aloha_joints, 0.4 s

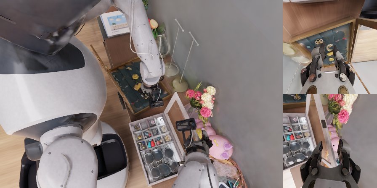R joints -19 -11 6 -114 -53 -24 13, 432 -207 236, 48 60 -64, 87 -23 43, 51. L joints 159 81 -123 -96 2 -15 -34, 325 121 85, -8 3 -100, -100 5 8, 22. Camera 140 -361 978, 16 48 -86, 95 -31 0
[2.779, 1.414, -2.149, -1.672, 0.033, -0.258, -0.591, 0.18, -0.323, -0.194, 0.103, -1.985, -0.918, -0.423, 0.222, 0.42]

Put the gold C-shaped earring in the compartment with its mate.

[2.854, 1.700, -2.288, -1.517, -0.063, -0.324, -0.724, 0.00, -0.323, -0.194, 0.103, -1.985, -0.918, -0.423, 0.222, 0.41]
